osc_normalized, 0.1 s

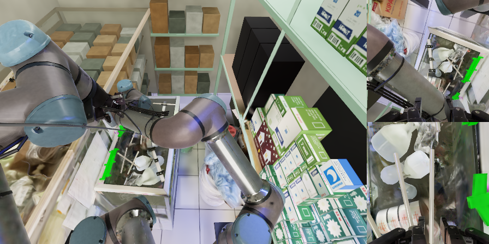R 624 242 32, 0 1 -100, 15 99 1, 26. L 279 172 483, 37 -13 -92, -24 94 -24, 36. Camera -110 -31 894, 66 -2 -75, -2 -100 1

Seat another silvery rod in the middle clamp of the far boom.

[-0.001, 0.003, -0.015, 0.000, 0.000, 0.000, 0.41, 0.000, 0.000, 0.000, 0.000, 0.000, 0.000, 0.17]
